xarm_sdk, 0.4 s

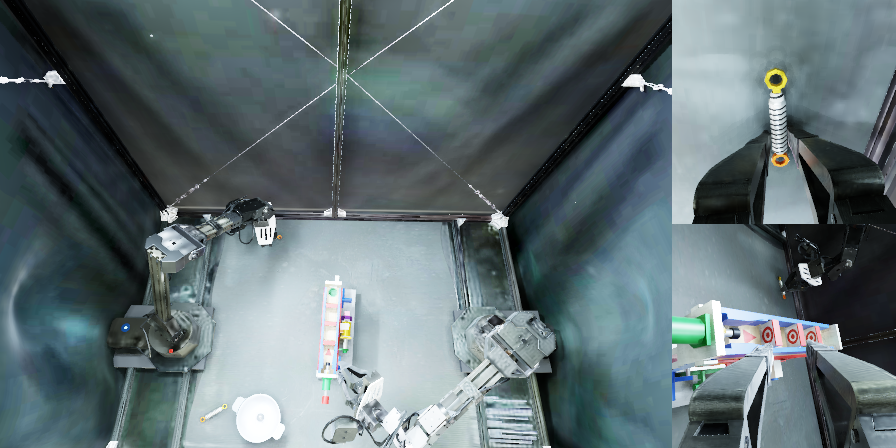R -116 -16 275, 69 62 -36, 56 -15 82, 22. L 343 216 14, 1 -1 -100, 99 10 1, 10. Camera -219 19 1244, 45 -2 -89, 1 -100 2
right.set_servo_cartesian([-115.6, -16.5, 274.8, 113.9, -26.8, 120.7])
right.set_gripper_position(300)
left.set_servo_cartesian([343.0, 216.4, 14.1, 179.6, 0.6, 96.0])
left.set_gripper_position(137)

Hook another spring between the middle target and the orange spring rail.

right.set_servo_cartesian([-115.5, -16.5, 274.5, 113.9, -26.8, 120.7])
right.set_gripper_position(290)
left.set_servo_cartesian([341.4, 217.7, 38.1, 179.6, 0.5, 95.5])
left.set_gripper_position(0)
